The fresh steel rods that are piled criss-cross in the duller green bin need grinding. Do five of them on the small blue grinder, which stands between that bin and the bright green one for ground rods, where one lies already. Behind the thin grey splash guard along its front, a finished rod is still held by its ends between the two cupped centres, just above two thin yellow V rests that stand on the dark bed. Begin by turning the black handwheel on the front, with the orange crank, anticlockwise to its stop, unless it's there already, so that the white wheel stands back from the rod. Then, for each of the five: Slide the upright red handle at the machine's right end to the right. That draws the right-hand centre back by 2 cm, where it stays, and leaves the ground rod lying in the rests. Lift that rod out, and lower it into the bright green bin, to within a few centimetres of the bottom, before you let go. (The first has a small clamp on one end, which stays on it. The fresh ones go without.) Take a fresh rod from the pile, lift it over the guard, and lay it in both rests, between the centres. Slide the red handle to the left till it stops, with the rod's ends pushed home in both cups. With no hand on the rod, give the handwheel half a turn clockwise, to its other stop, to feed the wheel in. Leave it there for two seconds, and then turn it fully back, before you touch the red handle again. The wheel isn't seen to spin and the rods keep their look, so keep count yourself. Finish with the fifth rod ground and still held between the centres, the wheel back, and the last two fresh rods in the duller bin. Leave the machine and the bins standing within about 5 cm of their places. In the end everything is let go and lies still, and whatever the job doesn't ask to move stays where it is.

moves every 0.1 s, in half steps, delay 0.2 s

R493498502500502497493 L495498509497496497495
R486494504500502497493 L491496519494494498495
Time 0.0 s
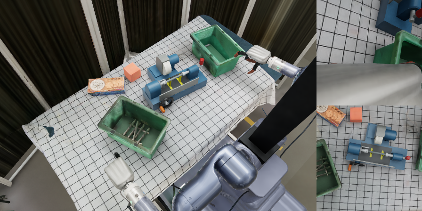C559 R614734457444583499438458566100e675657412 L463736319506588547444464575098e496655257

R471488506500504494494 L483488541491488495493
R462486510501506490500 L477486554487482491494
R450480509498508490493 L474482565486480488491
R444478512498510487494 L476482567485480487493
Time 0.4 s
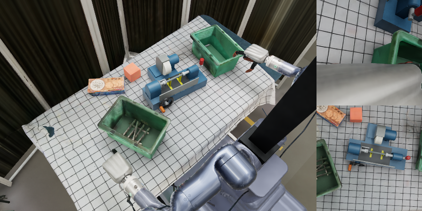C559 R609732458448586502437461567092e673654414 L459735326504592540436472572089e493651261

R457482507497506492500 L485486548491486489500
R452484506497508492492 L492484549491484489490
R443486511498512485492 L490482557484478488490
R451486502497506495500 L498482551494488492500
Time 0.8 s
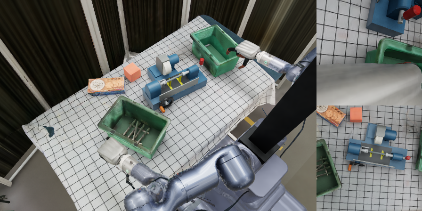C559 R600729461458591505439467572080e667649418 L455733336506595530425485565075e488644271

R453490502497506492490 L503482545491486492488
R442492508499510483490 L503480551482478490487
R416484501496510486488 L516474575485478490485
R423488499496512483492 L521486567484476488490
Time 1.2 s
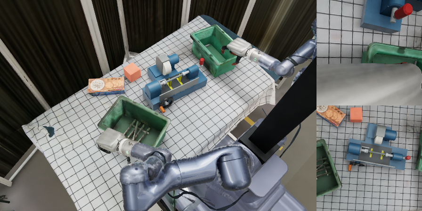C559 R589726463468594507440474576066e656648423 L455729347510597521417496555058e485640287

R423490494496512483490 L531502562482476487488
R423492491498512485493 L538510560482476487491
R432494493498512485493 L543518551482478490490
R443496492498510487495 L538518544485480492493
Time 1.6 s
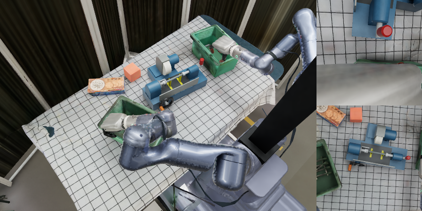C559 R576724463480598507444482581051e639647428 L459728358514598511410508542039e485638307

R456498493499508492500 L530518532488484492500
R468500494498506493500 L524514527491488495494
R477498496500506494500 L520512520491490495494
R480498498501504496500 L518510519494492495500
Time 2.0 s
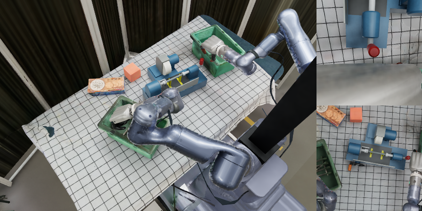C559 R565724461490599507448489585044e622647428 L466732366519598502405518527026e490643324

R483500495498502496500 L514508515495492496500
R487500497 L511506512496494499500
R489500498500502497500 L508504509
R490500496500502497495 L509504508497498497500
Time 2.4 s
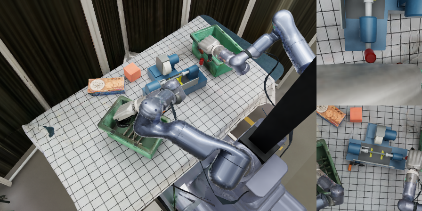C559 R562723461493599507450490586044e617647427 L469734369522598499405521522023e493645330

R488500495500502497495 L509504508495496496500
R489500498 L509504511497494497500
R491500498 L508504507
R496500499 L505502504
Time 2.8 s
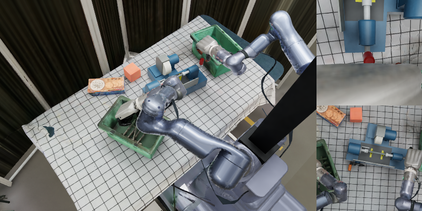C559 R560723461495600508451491587039e614648426 L471735371523597498405523518023e495647333

hold
hold
hold
hold
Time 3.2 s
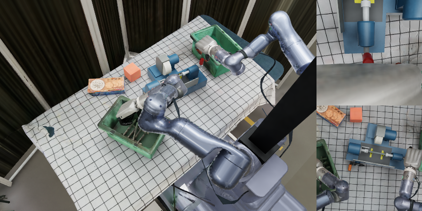C559 R559723461495600508451491587039e613649426 L472735372523597497404524518023e496647334

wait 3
R498516499
R498532499
R502542501
R503542503
R504524501500502497489
R504508501498500499489
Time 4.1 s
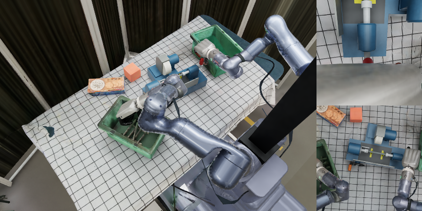C559 R558730460495600507451491587039e612652426 L472735372524597497404524518023e496647334

R503500503500500500488
R505500504502500501492
R505500504502500501491
R505498504500500500492
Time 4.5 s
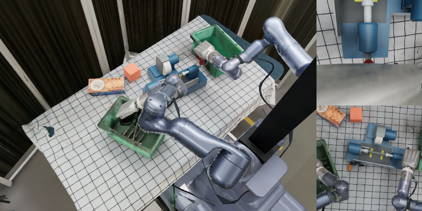C559 R559732460495600507451492587022e611654426 L472735372524597497404524518023e496647334

R516500509501502498492
R527500515501502498492
R534498519
R535498520
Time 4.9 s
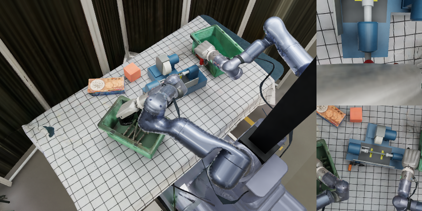C559 R560732461495600507451492587022e613654426 L472735372524597497404524518023e496647334

R523500513
R512500508
R510500506501502498526
R507500504501502498526
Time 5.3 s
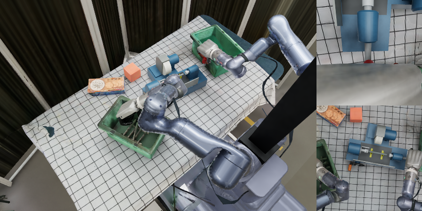C559 R563732463495600506450492586022e616653427 L472735372524597497404524518023e496647334

R506484502501502498506
R498470499
R469470484503500505500
R448482468503500508500
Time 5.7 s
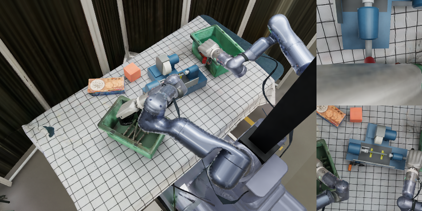C559 R564729463496600507451492587035e615652426 L472735372524597497404524518023e496647334

R454492468499498507500
R453500472499500507496
R446506471503500508500
R436510460502498510500
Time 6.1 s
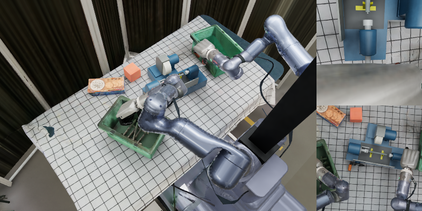C559 R554726458491599508452488587035e608653424 L472735372524597497404524518023e496647334

R438510464502500510500
R437510466502500510500
R437512466503498508500
R437516469502498510495
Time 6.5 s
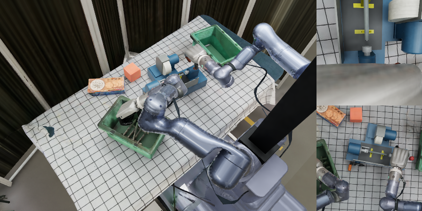C559 R541729450485598509452484586035e598659419 L472735372524597497404524518023e496647334

R437520469502498510495
R440520468502498510500
R463512478502498507500
R474518488502498504500
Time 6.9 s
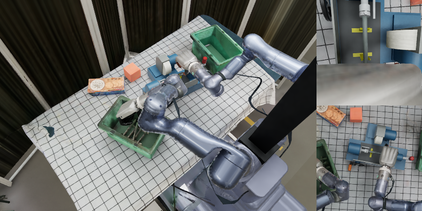C559 R529733444478597511453480586029e590665413 L472735372524597497404524518023e496647334

R474524490502500504500
R473528485502498504500
R478522489
R483516493500498503500
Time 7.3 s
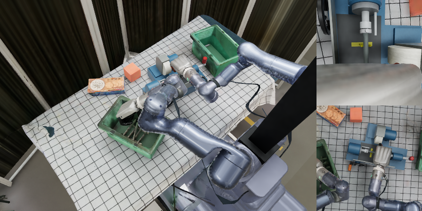C559 R524737441475596512453477585029e587670408 L472735372524597497404524518023e496647334

R486510495
R491510498
R496512499
R498512499
